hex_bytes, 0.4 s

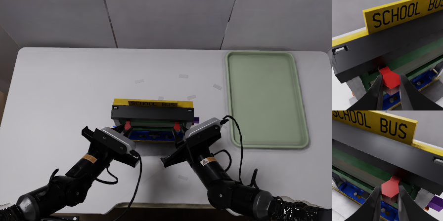R 41 725 233, -42 44 79, 88 0 47, 17. L -101 727 234, 47 45 76, 85 -1 -52, 17. Camera 929, 1 93 37, 100 -1 0

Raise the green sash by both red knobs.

7F78287EC800800800FFF7FE7DD7EB7FE802809FFF
